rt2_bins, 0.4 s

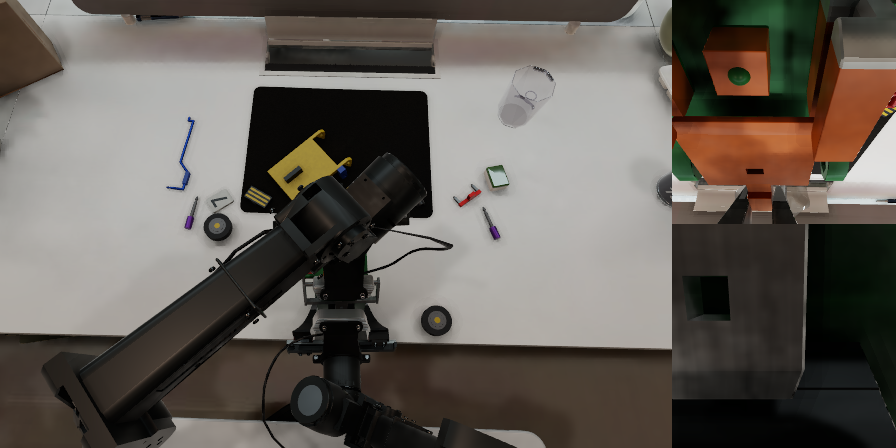R 275 -9 31, 96 4 -26, 5 -100 1, 76. L 372 -2 178, 44 4 -90, -7 100 1, 10. Camera 143 -4 756, 35 1 -94, 4 -100 0

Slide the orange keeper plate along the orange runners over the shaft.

0 128 128 128 128 128 128 150 128 128 128 128 128 128 255
